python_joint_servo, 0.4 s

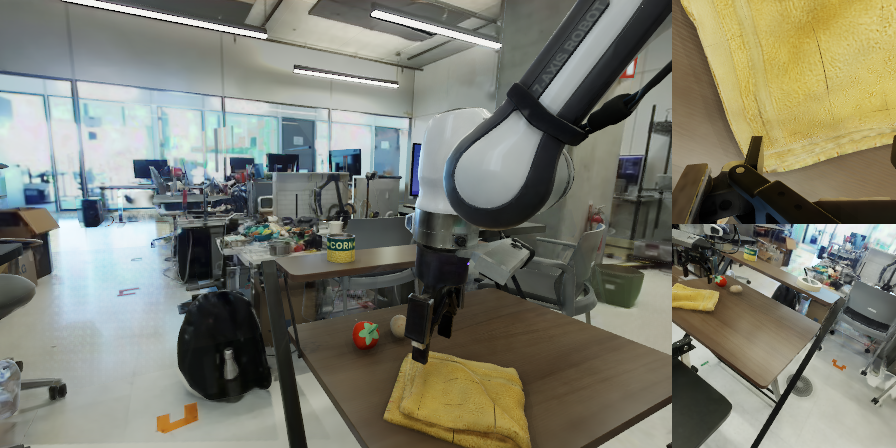R joints 17 47 1 -104 -5 152 -4, 612 211 64, 4 0 -100, -46 89 -2, 89. Camera 246 542 332, 90 -40 -16, -41 -91 2
arm.servo_j([0.303, 0.812, 0.025, -1.809, -0.093, 2.657, -0.071])
arm.gripper.move(0.089)

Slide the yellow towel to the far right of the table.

arm.servo_j([0.257, 0.761, 0.061, -1.910, -0.126, 2.682, -0.201])
